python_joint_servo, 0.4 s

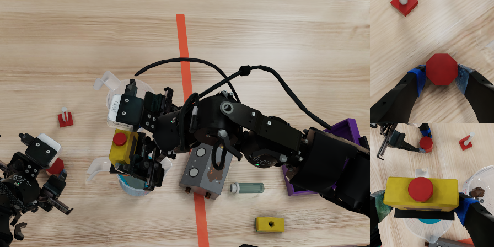R joints 43 2 -69 80 41 9 -59, 252 150 160, 12 56 -82, 97 -24 -3, 66. L joints -7 -47 38 47 -24 -33 -14, 264 270 13, 55 -41 -73, -60 -80 0, 32. Camera 1 202 865, 37 -20 -91, -8 -98 18
right.servo_j([0.746, 0.039, -1.205, 1.398, 0.721, 0.154, -1.037])
right.gripper.move(0.066)
left.servo_j([-0.131, -0.823, 0.668, 0.824, -0.428, -0.569, -0.248])
left.gripper.move(0.032)

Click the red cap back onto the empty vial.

right.servo_j([0.781, -0.046, -1.223, 1.297, 0.722, 0.141, -1.085])
right.gripper.move(0.025)
left.servo_j([-0.148, -0.834, 0.709, 0.824, -0.440, -0.561, -0.253])
left.gripper.move(0.000)
